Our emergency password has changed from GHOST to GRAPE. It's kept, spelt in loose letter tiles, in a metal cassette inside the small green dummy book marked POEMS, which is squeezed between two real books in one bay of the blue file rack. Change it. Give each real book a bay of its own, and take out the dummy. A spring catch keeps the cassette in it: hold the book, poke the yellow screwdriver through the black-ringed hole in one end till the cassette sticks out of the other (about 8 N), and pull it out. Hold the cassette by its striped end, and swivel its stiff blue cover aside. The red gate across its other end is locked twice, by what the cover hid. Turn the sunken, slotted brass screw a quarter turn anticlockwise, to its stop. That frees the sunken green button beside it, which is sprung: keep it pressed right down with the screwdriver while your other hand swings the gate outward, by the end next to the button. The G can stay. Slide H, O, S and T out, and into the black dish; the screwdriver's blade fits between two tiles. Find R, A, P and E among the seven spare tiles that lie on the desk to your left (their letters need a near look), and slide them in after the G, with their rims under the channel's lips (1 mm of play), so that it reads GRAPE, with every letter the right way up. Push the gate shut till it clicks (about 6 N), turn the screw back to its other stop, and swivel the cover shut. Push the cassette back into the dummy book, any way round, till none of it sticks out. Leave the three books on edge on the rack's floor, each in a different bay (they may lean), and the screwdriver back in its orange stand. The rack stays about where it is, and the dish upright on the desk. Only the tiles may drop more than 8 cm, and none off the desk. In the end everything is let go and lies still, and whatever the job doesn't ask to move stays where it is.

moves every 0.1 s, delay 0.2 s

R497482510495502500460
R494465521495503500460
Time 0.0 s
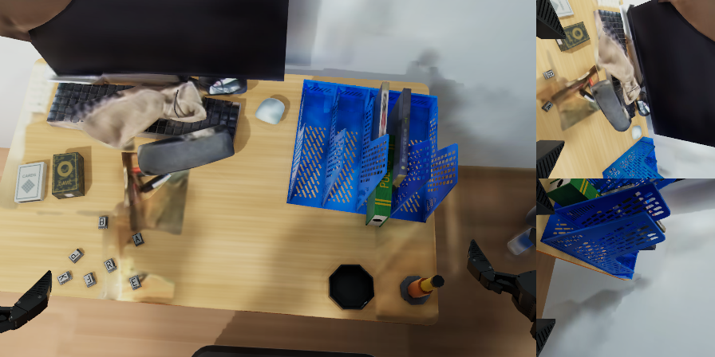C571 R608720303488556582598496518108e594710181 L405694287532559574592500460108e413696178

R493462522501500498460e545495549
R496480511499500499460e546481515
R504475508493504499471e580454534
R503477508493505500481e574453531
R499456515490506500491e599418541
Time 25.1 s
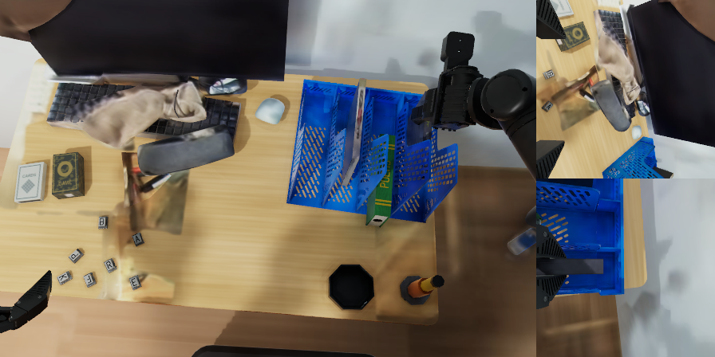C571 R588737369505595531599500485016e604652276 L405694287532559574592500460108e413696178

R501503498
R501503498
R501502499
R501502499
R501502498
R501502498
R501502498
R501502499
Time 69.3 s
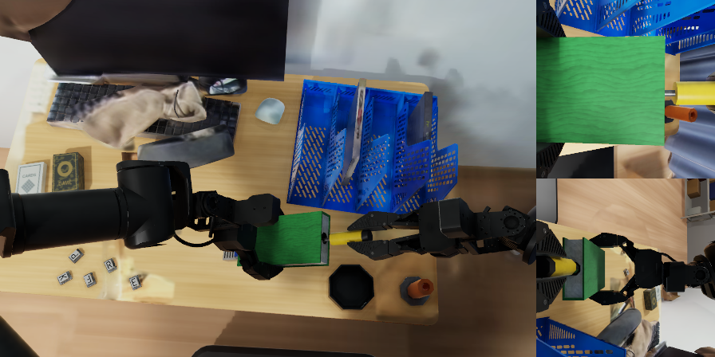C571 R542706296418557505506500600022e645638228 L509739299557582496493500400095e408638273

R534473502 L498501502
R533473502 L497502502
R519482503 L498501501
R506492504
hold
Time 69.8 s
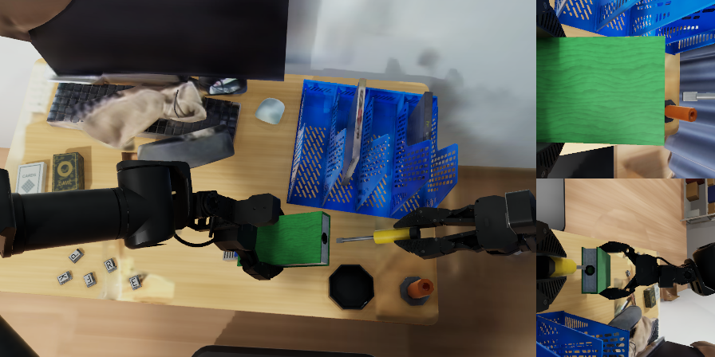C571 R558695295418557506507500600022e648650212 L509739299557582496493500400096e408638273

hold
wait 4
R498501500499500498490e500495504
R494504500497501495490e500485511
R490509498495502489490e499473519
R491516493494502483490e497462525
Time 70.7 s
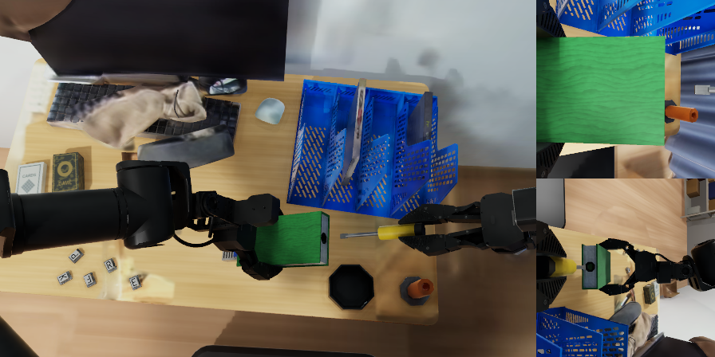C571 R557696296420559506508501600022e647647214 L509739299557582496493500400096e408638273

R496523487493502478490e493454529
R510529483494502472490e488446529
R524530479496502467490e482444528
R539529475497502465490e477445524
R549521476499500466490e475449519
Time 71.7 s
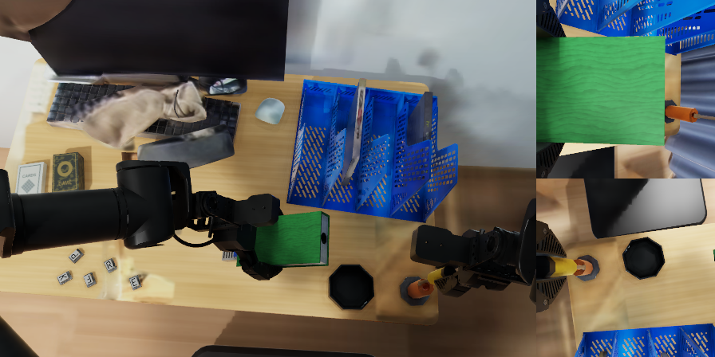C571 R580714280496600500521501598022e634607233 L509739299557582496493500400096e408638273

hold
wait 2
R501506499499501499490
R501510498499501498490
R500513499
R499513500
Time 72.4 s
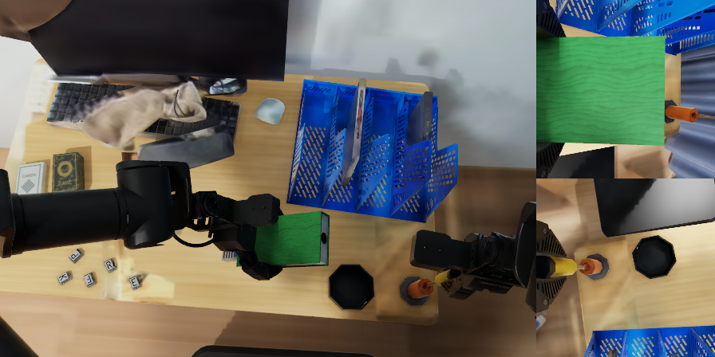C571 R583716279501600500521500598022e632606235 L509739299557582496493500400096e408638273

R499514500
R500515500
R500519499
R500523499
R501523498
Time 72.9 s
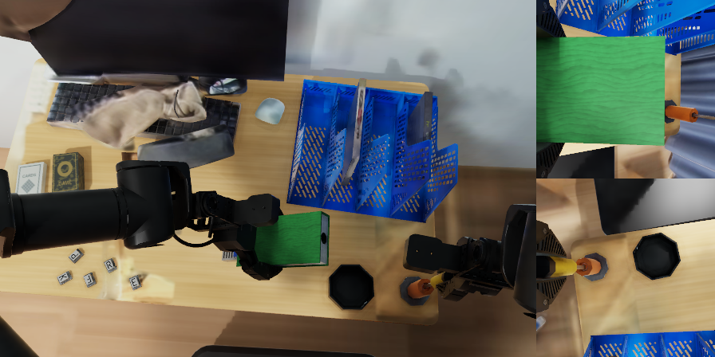C571 R582722279501600500521499598022e631607239 L509739299557582496493500400096e408638273

R501519498
R500516499
R500509500
R500508500
R500508500
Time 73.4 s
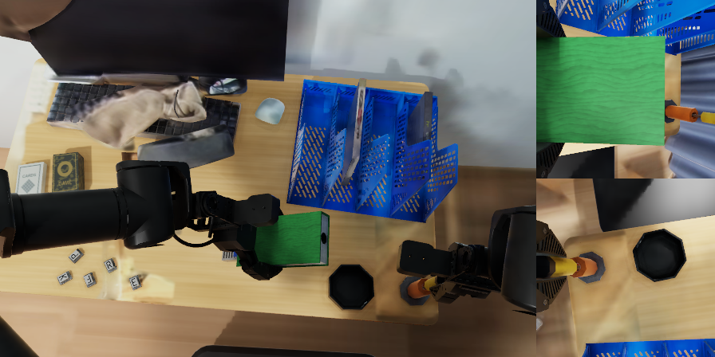C571 R583731279501600500521500598022e631611244 L509739299557582496493500400096e408638273

R500508500
R500508500
R500508500
R500507500
R500506500
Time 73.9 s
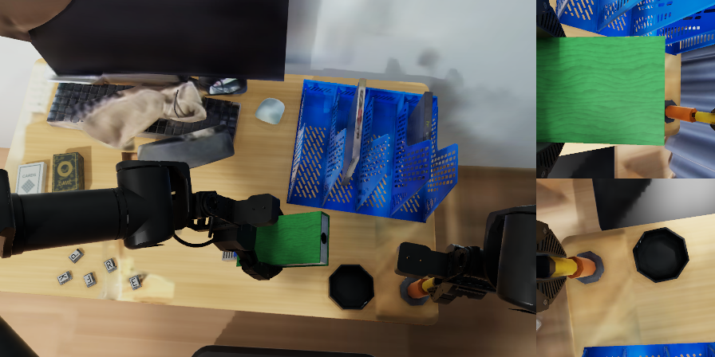C571 R582735279501600500521500598022e630613246 L509739299557582496493500400096e408638273

R500504500
hold
hold
hold
R500501500500500500525
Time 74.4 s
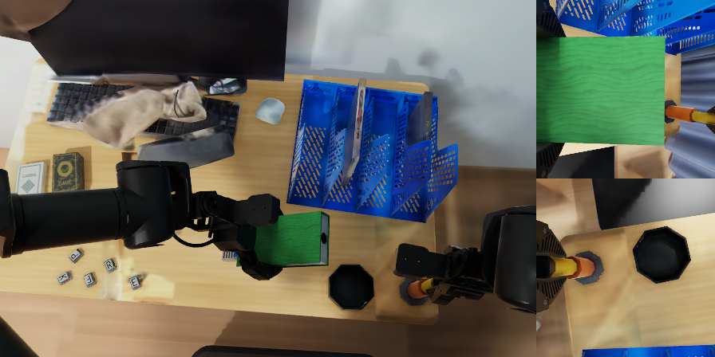C571 R582737279501600500521500598022e630614247 L509739299557582496493500400096e408638273

R500500500500500500525
R500500500500500500521
R500500500500500500508
hold
hold
hold
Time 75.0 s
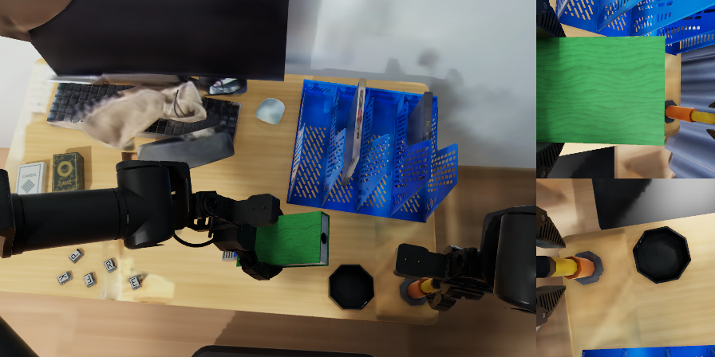C571 R582737279501600500521500598045e630613246 L509739299557582496493500400096e408638273

hold
R500476500
R500452500
R499464506
R499487507
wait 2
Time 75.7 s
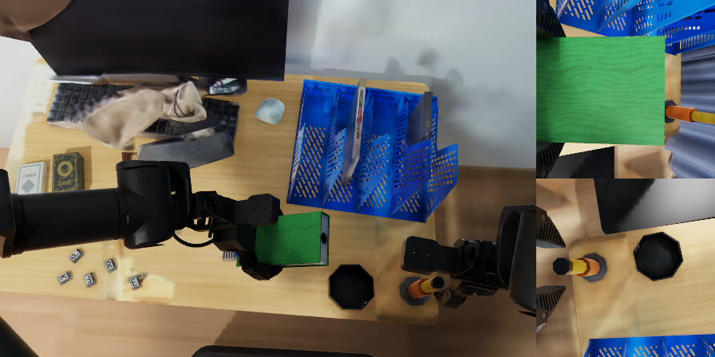C571 R583725279501600500521500598045e631608240 L509739299557582496493500400096e408638273

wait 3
L501500500502500501490e502498501
L504499501507501505490e506493504
L506497500514503509490e511487507
L509491500521506511490e515481508
L506485502526508512490e518477508
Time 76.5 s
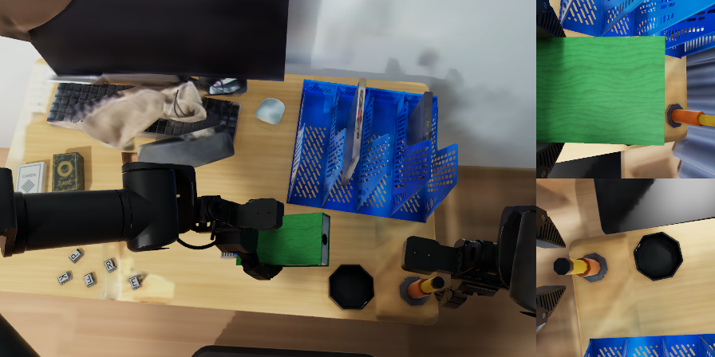C571 R583725279501600500521500598045e631608240 L509740300552585503493507401096e410636274

L504478504529510512490e520474507
L502472506531511511490e520474506
L503469506529512509490e518477504
L503472504523511506490e514482502
L503480503515507503490e509489501
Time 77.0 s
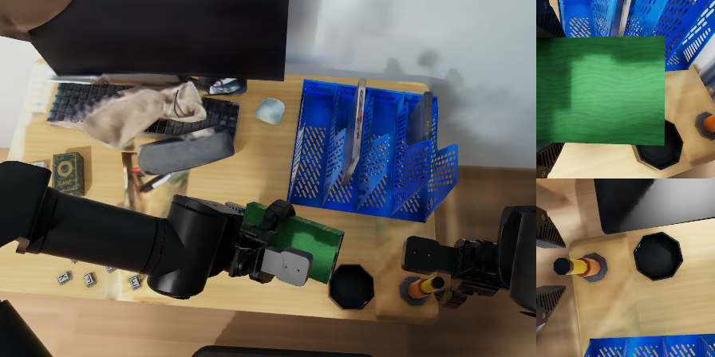C571 R583725279501600500521500598045e631608240 L510730303538583541474552418095e418625277

L501492501506503502490e504495501
L501498500
hold
hold
hold
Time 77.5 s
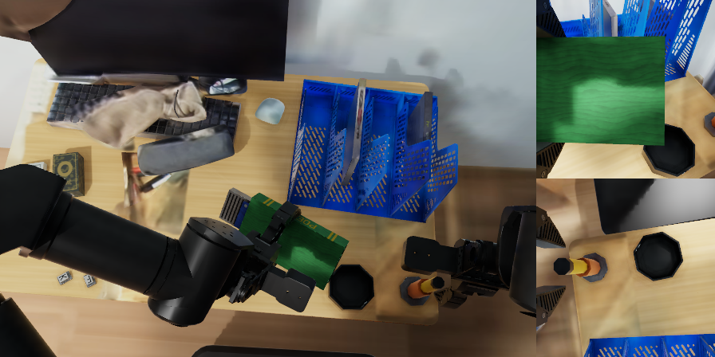C571 R583725279501600500521500598045e631609240 L511724304538577551465564431095e422621278

R495501499498502502500e501503502
R481502496492507508500e502510506
R462502494486514516500e504520511
R445497498481521524500e506528514
R435486505477525529500e507534514
R433474518477527532500e507537512
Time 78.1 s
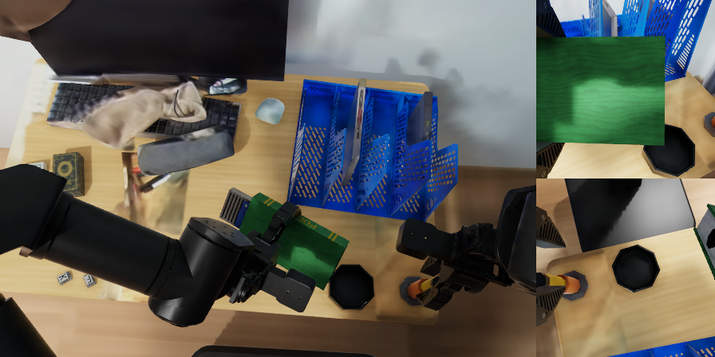C571 R568724277478596483536524590045e633616243 L511724304538577552465564431095e422620278

R440464530479527534500e507536507
R456461538482525531500e507532503
R474466539487521524500e505525501
R487478527493513515500e504516499
R496493512498505506500e502507499
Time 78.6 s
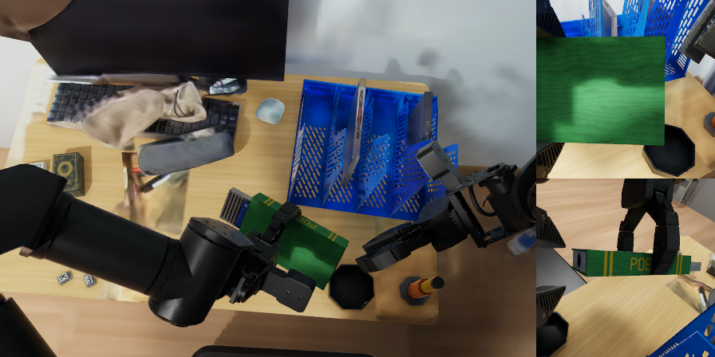C571 R542708289426563476541571557045e636629247 L511724304538577552465564431095e422620278

R499499503
hold
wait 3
R494505499
R488510497
R483513493
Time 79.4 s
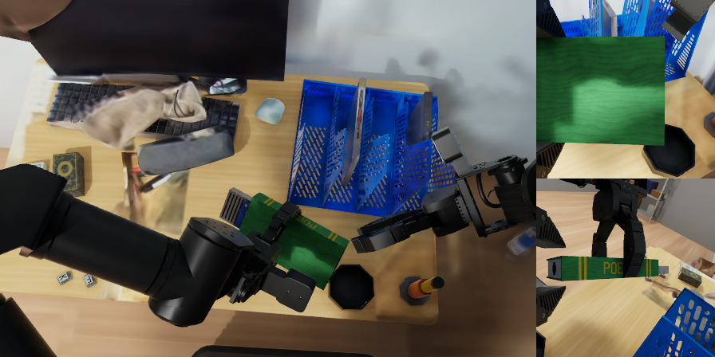C571 R540704294418554481539576552045e636633247 L511724304538577552465564431095e422621278

R483512493
R486510494
R492507496
R493506496
R492506497
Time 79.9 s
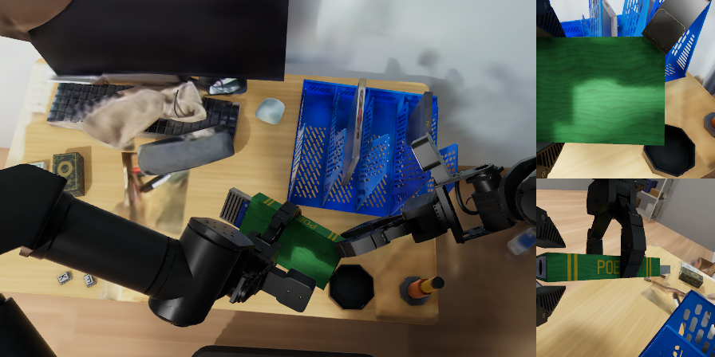C571 R533709292418554480538576552045e635635250 L511724304538577552465564431095e422621278

R493506496
R494505496
R494504497
R494504497
R494505497
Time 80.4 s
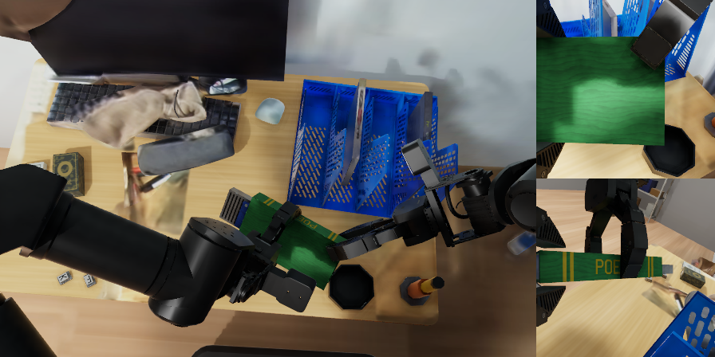C571 R530711291418554481538576552045e634635251 L511724304538577552465564431095e422621278

R495504497
R498503498500500500460
R499501499500500500460
R500501499500500500465
R500501498499500500467
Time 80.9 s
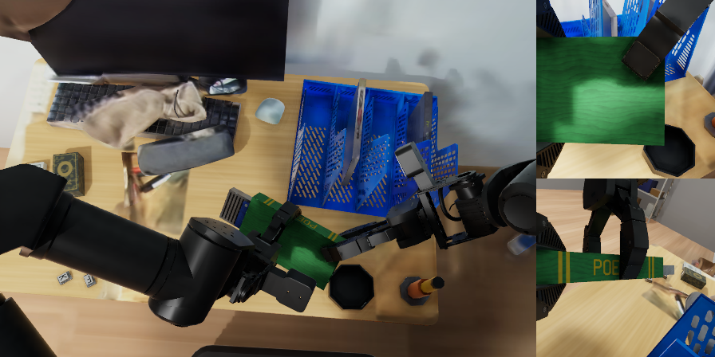C571 R528712291418554481538576552034e633636252 L511724304538577552465564431096e422621278

R500501498499500500467
R499501499500500500467
R499501499
R500501498
R500500498
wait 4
L500500500500500500514
L500500500500500500513
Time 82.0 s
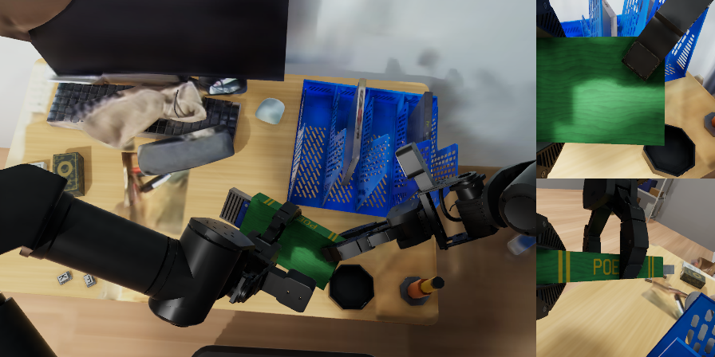C571 R528712291418554481538576552034e633636252 L511724304538577552465564431096e422620278

L500500501500500500511
L499500500500500500506
hold
L499501499
L499501499
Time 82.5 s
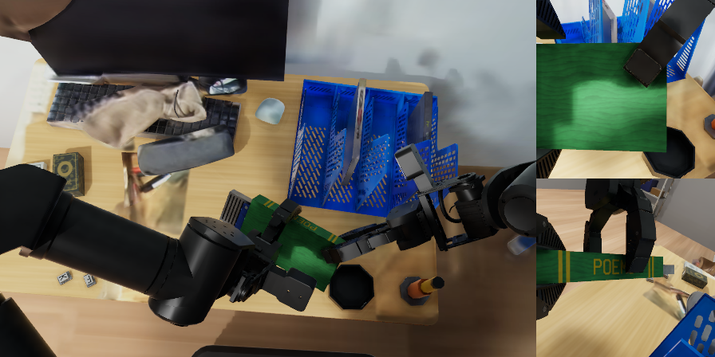C571 R528713290418554481539576552034e633636252 L511723304539576552465564432107e421621277

L499501498
L494501500498503497500
L488500502496505494500
L482501504496505494500
L483503503496504495500
L482503504496504495500
L483502504496505495500
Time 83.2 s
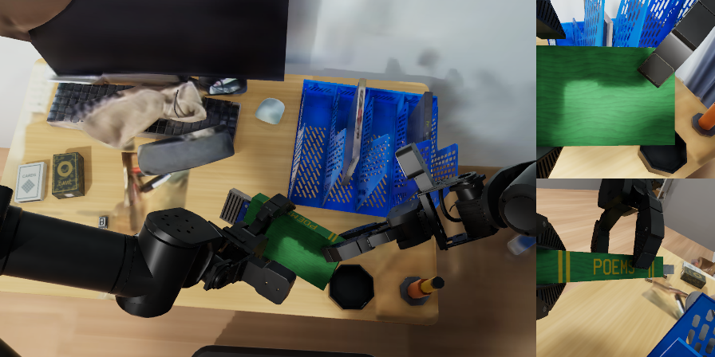C571 R528712291418554481539576552034e633636252 L509722306550574545465565432107e409622269

L482502505496505494500
L485502504496504495500
L483502505496504495500
L485501504496506494500
L483502506496505494500
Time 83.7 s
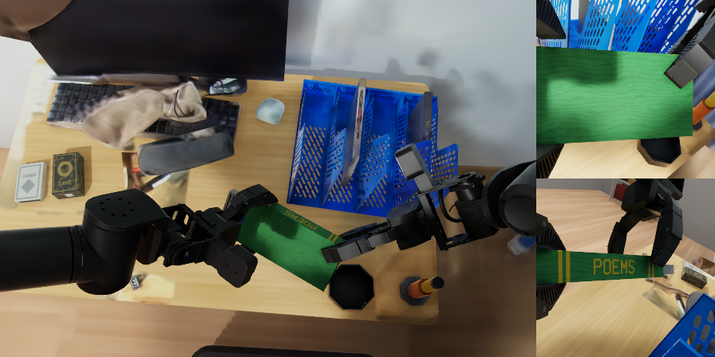C571 R528712291418554481539576552034e633636252 L502721308564570533465565432107e396628258

L485502505497504495500
L486503505497503496500
L488503504497504496500
L489503503497504496500
L490503503497503497500
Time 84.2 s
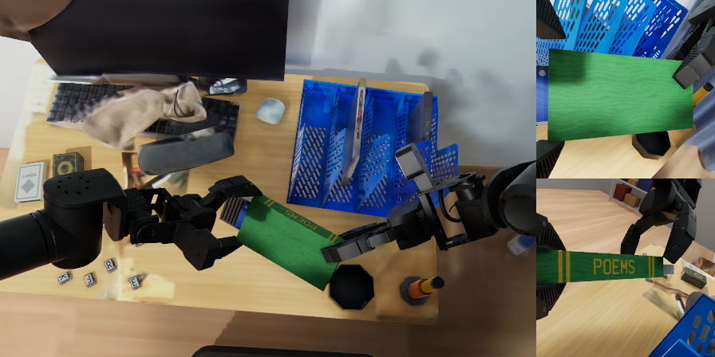C571 R528712291418554481538576552034e633636252 L496720310572564525465565432107e392633254

L491502502497503497500
L492502501497503497500
L494503501498502498500
L495503500498502499500
L495502499498502499500
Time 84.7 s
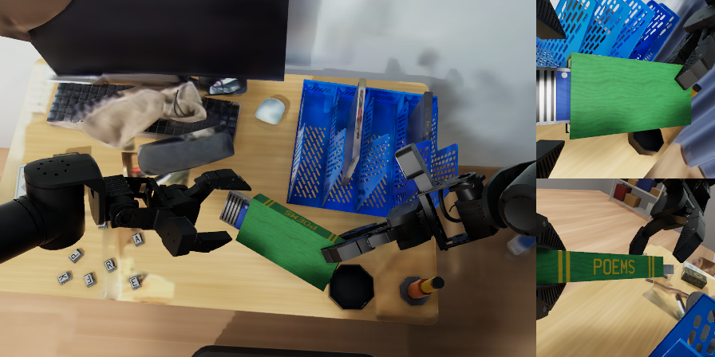C571 R528712291418554481539576552034e633636252 L492720312578560518466565432107e393635256

L495502500498502499500
L496503500498502498500
L496503500498502498500
L496503499
L497502499499502499500
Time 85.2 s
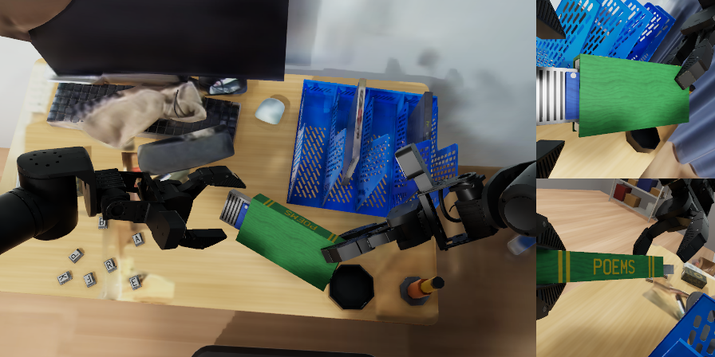C571 R528712291418554481539576552034e633636252 L490720312581557514466565432107e394637257

L497502498
L497503500498501500500
L498502499498502499500
L497502499
L497503499499501499500
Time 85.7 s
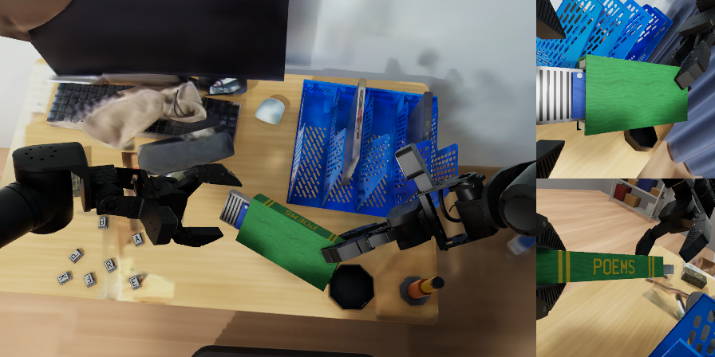C571 R528712291418554481539576552034e633636252 L489719313583555510465565432107e395638259

L498502499
L497503499498501499500
L497502499
L497503499498502500500
L499502498
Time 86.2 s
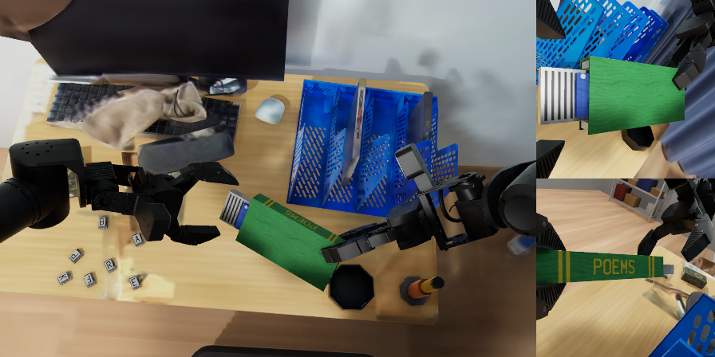C571 R528712291418554481539576552034e633636252 L487719313584553509466565432107e396639261

L499502499
L500502498
L500502498
L500502498
L500502498
L500502498
L500502498
hold
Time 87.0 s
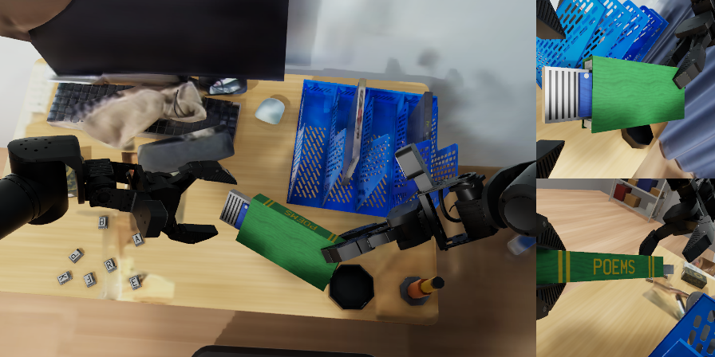C571 R528712291418554481539576552034e633636252 L487720314584553507465564431107e396639262

hold
L500501498
L500502497
L499502497
L499502497
L500502498
L500501499500500500460
L500500499500500500460
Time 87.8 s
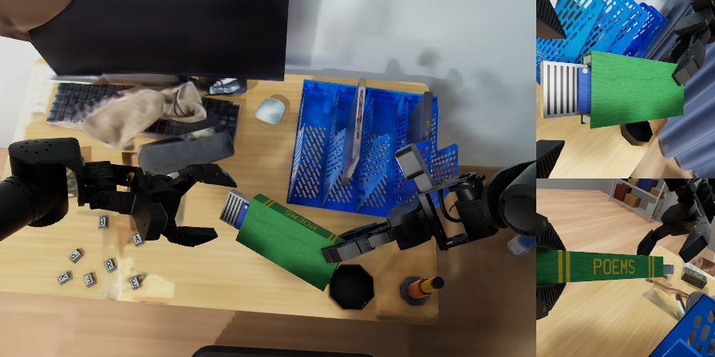C571 R528712291418554481539576552034e633636252 L487720312584554506465564431107e396639261

L500500499500500500460
L500501500500500500460
L499501500500500500460
L499501500500500500460
L499501500500500500460
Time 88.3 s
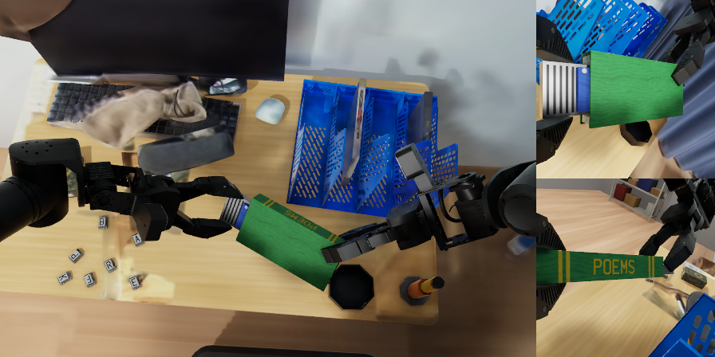C571 R528712291418554481539576552034e633636252 L487720312584553506465564431064e396640261

L499501500500500500460
hold
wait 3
R513499493
R526498486
R524498487
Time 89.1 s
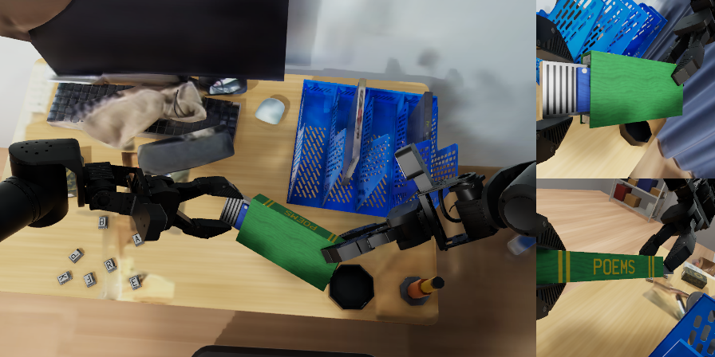C571 R529712290418554481538576552034e635636250 L487720312585553506465564431064e396640261

R523498487
R528497483
R523498486
R522498487
R524498486
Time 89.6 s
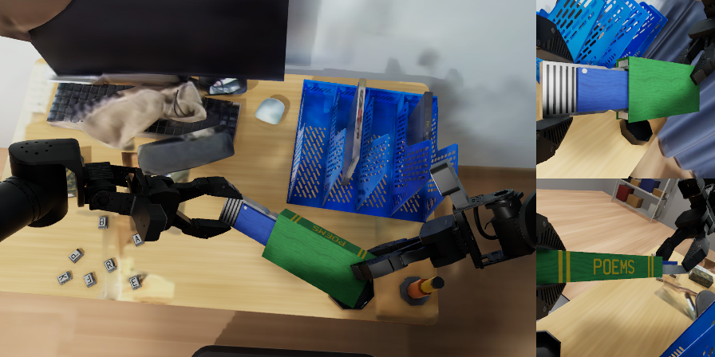C571 R542711282418554481538576552034e642638237 L486721312584553506465564431064e396640261

R523498487
R513499493
R510500494
R512500493
R512500493
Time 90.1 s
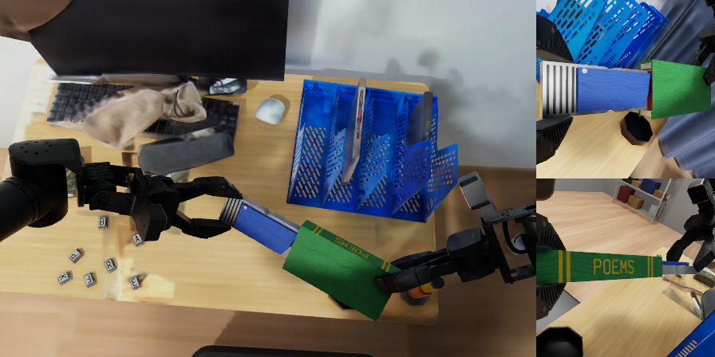C571 R550710277418554481538576552034e645640228 L486721312584553506465564431064e396640261

R510500494
R508501495
R507501496
R507501497
R507501497
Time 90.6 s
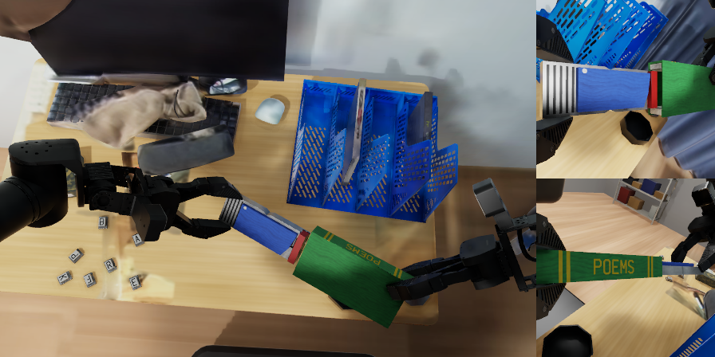C571 R555709274418554481538577552034e647642223 L486721312584554506465563431064e396640261

R507501496
R505501497
R503502499
R502502499
R502502499
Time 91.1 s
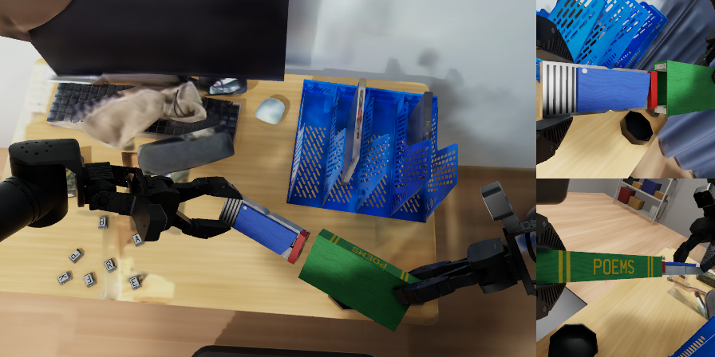C571 R557709273418554481538577552034e647643220 L486721312584554506465563431064e396640261

R502502499
R501502499
R501502499
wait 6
R500504501502506496490
R500507501505512492490
R499505500506513491490
R499504500507513491490
R499504501507513491490
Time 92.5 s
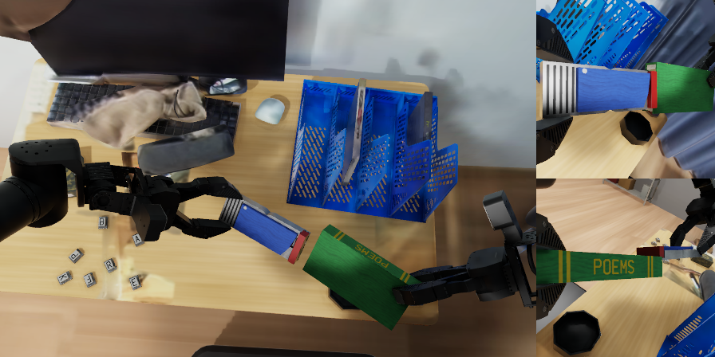C571 R558712273422562492551570550034e648646214 L486721312584554506465563431064e396640261

R498504501506513491490
R498505501506513491490
R498506499507513491490
R498506498506513491490
R498505498506513492490
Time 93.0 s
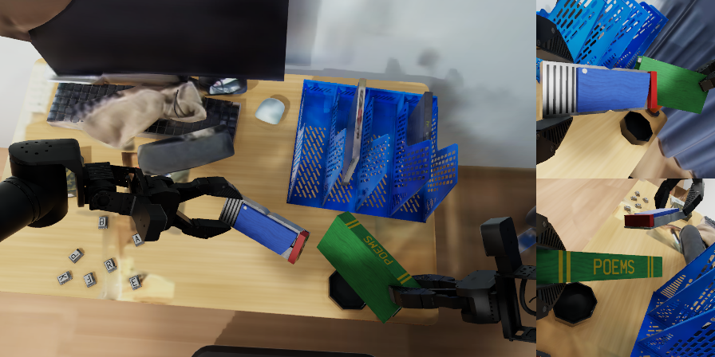C571 R559716275437575519575552541034e647652201 L486721312584554506465563431064e396640261

R498507498506513491490
R497508497505513491490
R496507496505512491490
R497508496505512491490
R495508495505512491490
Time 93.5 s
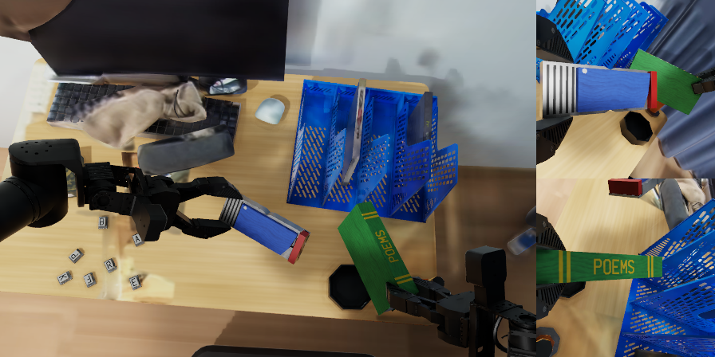C571 R560719276463582544593530523034e646654197 L486721312584553506465563431064e396640261

R495509494505512491490
R494511492504512491490
R494513490503511492490
R493516492502509492490
R494519498501508492490e463525578
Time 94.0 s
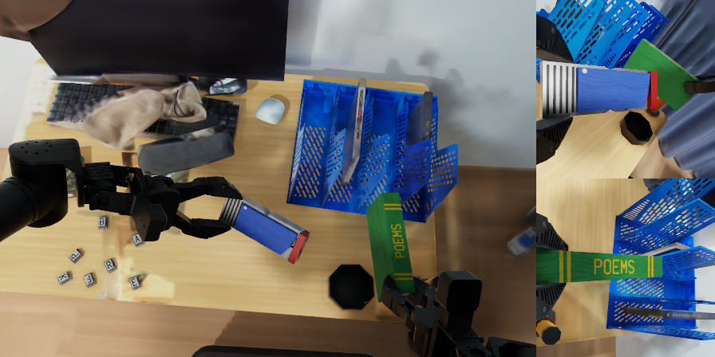C571 R561721278492578562599511499034e645651221 L486721312584553506465563431064e396640261

R493520513501504495490
R495519525501503498490
R499515528502503498490
R499514530502502498490
R499516532
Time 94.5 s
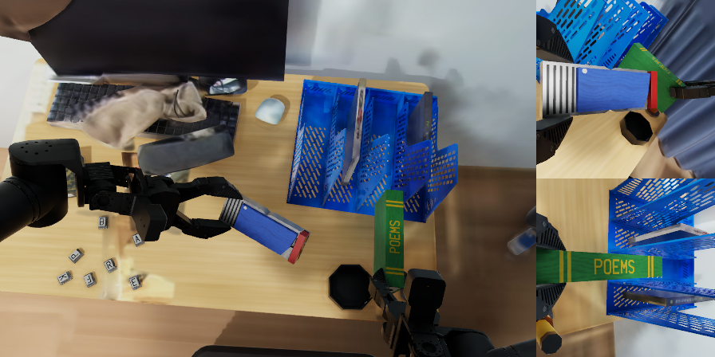C571 R560730285505577563599502489034e634656250 L486721312584553506465563431064e396640261

R500514532502502499490
R501507522
R499507516
R499508516
R500507517501501499490
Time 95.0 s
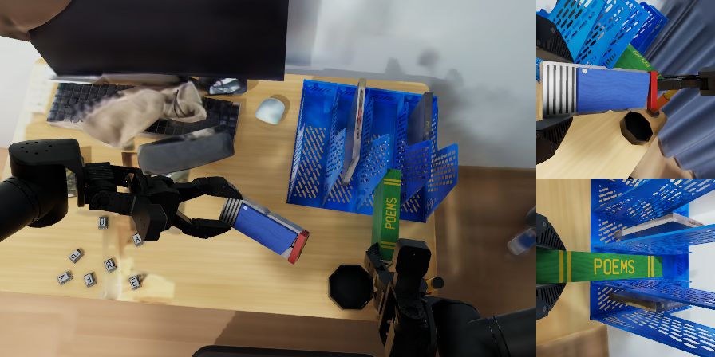C571 R560737297508577564599501487034e630656255 L486721312584553506465563431064e396640261

R500505514
R499504511
R499504509
R499503508
R499502507501501499490
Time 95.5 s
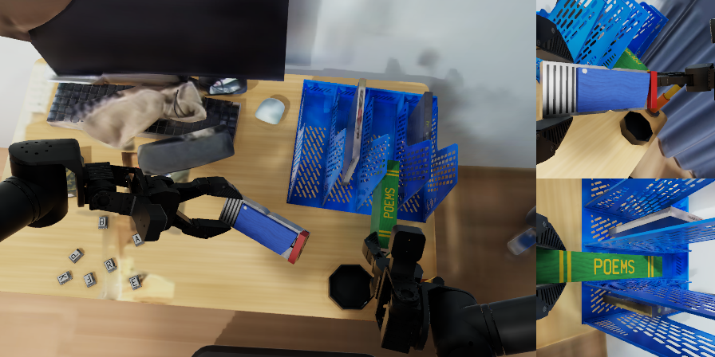C571 R561740303509576564599500486034e628656257 L486721312584553506465563431064e396640261

R499502506
R498503506
R499502506
R499501504e497496504
R499500502e497496504
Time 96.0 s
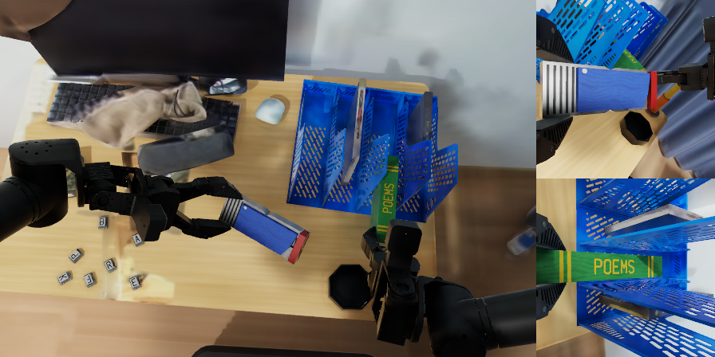C571 R561741306511576564599499485034e627657258 L486721312584553506465563431064e396640261

hold
hold
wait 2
R501506512
R502511521
R503509523
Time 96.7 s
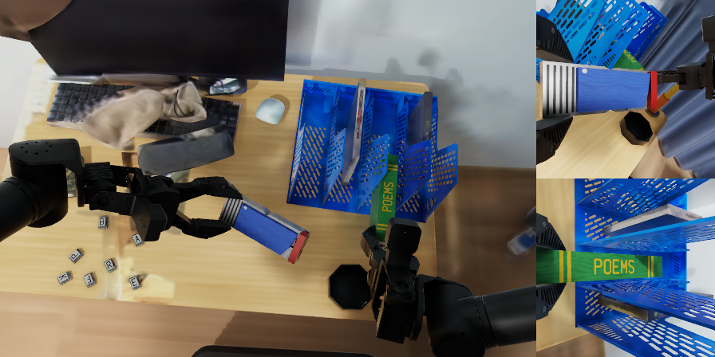C571 R561742307510576564599499485034e626656259 L486721312584553506465563431064e396640261

R501505515
R501505511
R501506510
R501506509
R500505508
